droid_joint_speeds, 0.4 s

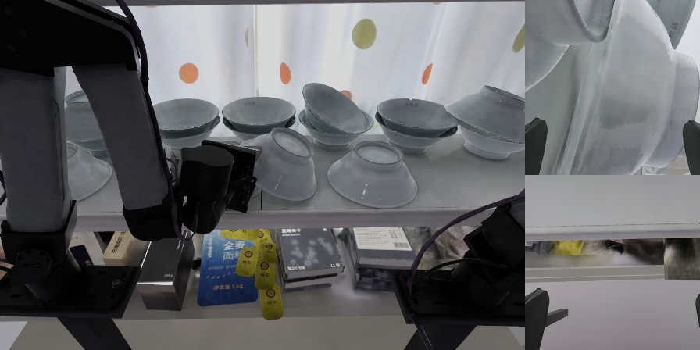R joints -93 93 87 -87 -57 -96, 106 -591 229, 84 -2 -55, 0 -100 3, 87. L joints -71 109 17 76 -60 -95, 233 27 83, 97 -18 -13, 10 -18 98, 80. Camera -241 -10 408, 81 3 -59, 3 -100 -1

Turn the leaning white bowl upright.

[0.00, 0.00, 0.00, 0.00, 0.00, 0.00, 0.00, 0.11, -0.10, 0.04, 0.06, 0.25, 0.10, 0.12]
